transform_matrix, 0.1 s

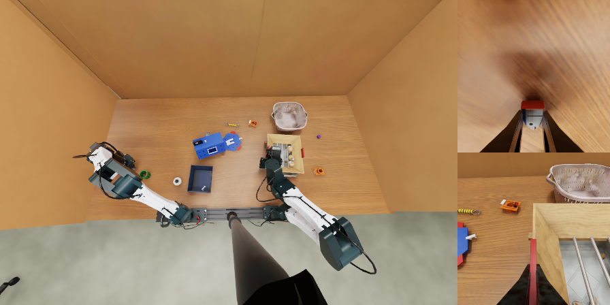R 302 -183 125, 90 -8 -43, -9 -100 1, 5. L 260 582 17, -2 -3 -100, 74 -68 1, 18. Camera 19 35 896, 35 -1 -94, -2 -100 0
right matrix: 0.430 -0.090 0.899 0.302 -0.031 -0.996 -0.085 -0.183 0.903 0.009 -0.431 0.125; gripper: 0.005
left matrix: 0.676 0.736 -0.020 0.260 0.736 -0.676 -0.032 0.582 -0.037 0.007 -0.999 0.017; gripper: 0.018

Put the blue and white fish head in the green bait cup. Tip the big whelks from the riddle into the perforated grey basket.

right matrix: 0.426 -0.090 0.900 0.303 -0.040 -0.996 -0.081 -0.182 0.904 -0.002 -0.428 0.142; gripper: 0.000
left matrix: 0.676 0.737 -0.023 0.254 0.736 -0.676 -0.037 0.573 -0.042 0.008 -0.999 0.054; gripper: 0.000
